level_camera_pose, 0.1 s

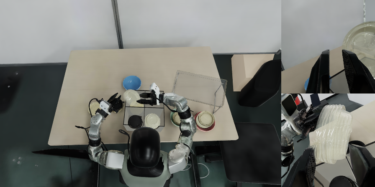R -12 806 436, -97 21 14, 21 37 91, 43. L -126 797 451, 61 -23 76, 79 13 -60, 18. Camera 1078, -1 86 50, 100 1 0
R497701359403521514521537591043 L468699363561477576579513440018

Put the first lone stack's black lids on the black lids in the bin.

R501704357406532513520520596000 L466704364561490578579511440018
